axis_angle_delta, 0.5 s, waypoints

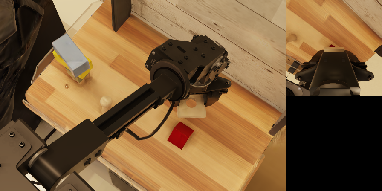R 302 -33 101, -1 0 -100, 61 -79 0, 42. Camera 74 -109 767, 27 19 -94, 59 -81 0

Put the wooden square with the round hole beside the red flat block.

position: 1.2 -4.7 -3.7; rotation: 0.24 -0.03 -0.97 1.6; gripper: 0.0
